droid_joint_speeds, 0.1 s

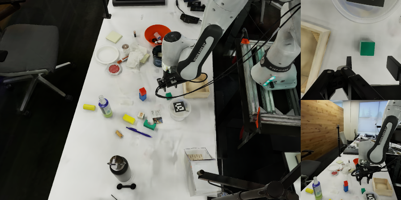R joints 13 31 -2 -134 21 161 56, 474 92 88, -7 8 -99, 89 46 -2, 60. Camera 520 697 1056, 5 -47 -88, -99 -11 1

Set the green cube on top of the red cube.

[0.00, 0.08, 0.03, 0.02, 0.03, 0.08, 0.00, 0.32]
